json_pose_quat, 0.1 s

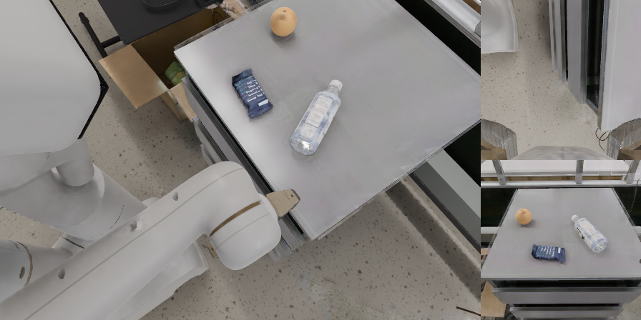R 268 -241 46, 19 3 -98, 98 -6 19, 182. Camera 182 -310 685, 21 29 -93, 82 -58 0
{"arm": {"position": [0.268, -0.241, 0.046], "rotation": [0.057, 0.723, 0.684, 0.079], "gripper": 0.182}}

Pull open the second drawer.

{"arm": {"position": [0.228, -0.236, 0.018], "rotation": [0.055, 0.717, 0.693, 0.049]}}
